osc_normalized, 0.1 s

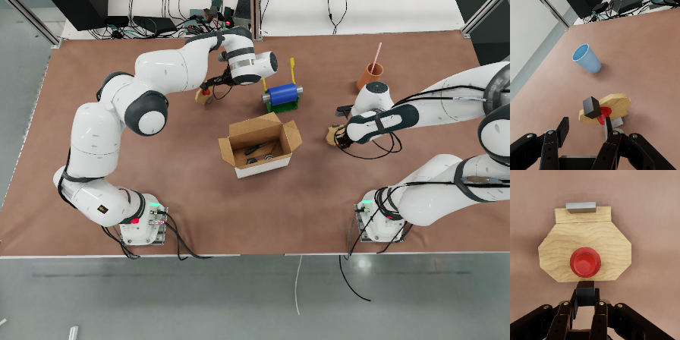R 279 -405 48, -16 -3 -99, 16 -99 1, 25. L 551 213 156, 22 77 -60, 57 -60 -56, 56. Camera -151 9 1051, 30 1 -95, -1 -100 -1

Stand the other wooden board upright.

[0.003, 0.004, 0.038, -0.010, 0.098, -0.007, 1.00, 0.000, 0.000, 0.000, 0.000, 0.000, 0.000, -0.26]
